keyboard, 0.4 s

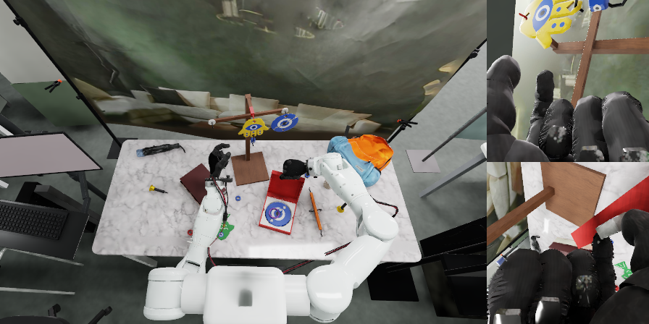R 201 1089 537, 2 99 11, 96 1 -27, 18, tips -19 -150 180, -16 -168 173, -14 -128 91, -2 -131 77, 6 -133 70. L -75 886 563, 62 -77 13, -17 3 99, 23, tips -32 148 194, -15 167 190, -29 126 96, -17 127 82, -2 122 75. Camera 1291, -1 87 49, 100 1 0

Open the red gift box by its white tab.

R> s1 z11 L> z3
